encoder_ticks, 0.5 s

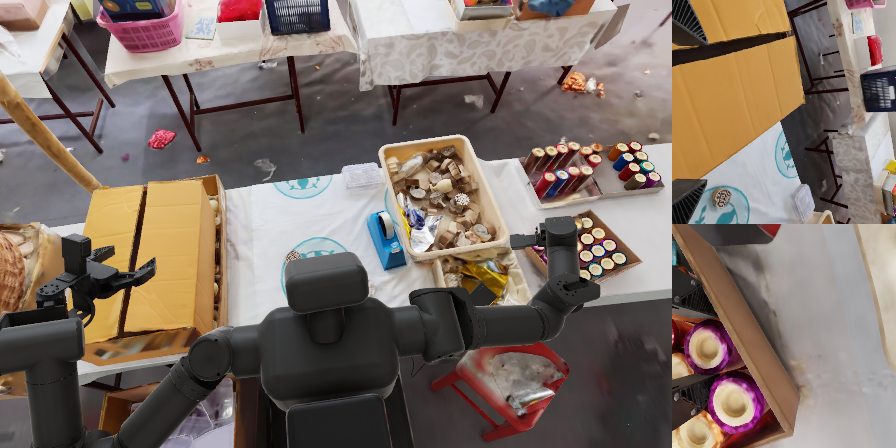R joints -3 -74 14 -57 31 -6 58, 311 -785 22, 1 -39 -92, 98 -19 9, 53. L joints 63 49 118 -137 82 75 -41, 270 439 424, 75 -29 -59, -38 -93 -2, 108. Camera -193 -15 1288, 49 -3 -87, -10 -99 -2
2019,1211,2210,1402,2406,1975,2711,53,2765,2602,3394,494,2982,2904,1576,108

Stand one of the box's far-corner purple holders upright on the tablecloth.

2019,1211,2210,1402,2406,1976,2711,0,2765,2602,3394,494,2982,2904,1576,108
